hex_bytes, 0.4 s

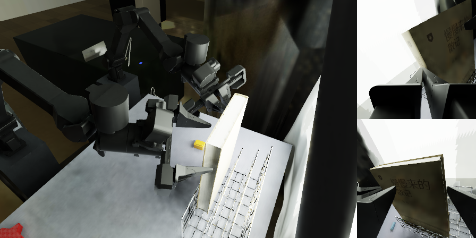R 52 318 269, 99 14 -1, -5 27 -96, 86. L 128 336 387, 51 12 -85, -80 42 -42, 0. Camera 555, 0 68 74, 100 0 0

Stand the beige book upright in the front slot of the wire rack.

73B82E81F80080080000075785B818800800800FFF
